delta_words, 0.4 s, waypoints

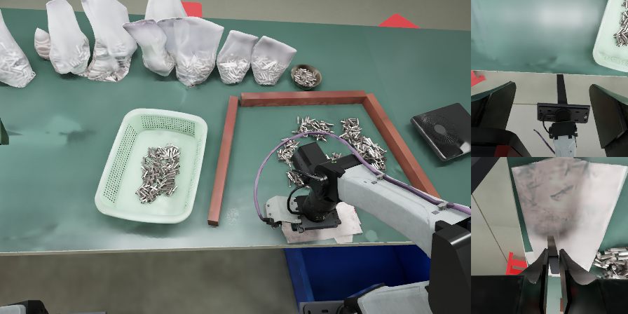R 268 705 221, 4 100 -7, -10 7 99, 12. L -365 419 252, -4 89 46, 100 1 6, 87. Camera 736, 8 87 49, 100 -9 0

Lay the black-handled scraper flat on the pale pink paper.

R left 8 down 12 away 7 tipaway 3 tipleft 2 close 12 L right 0
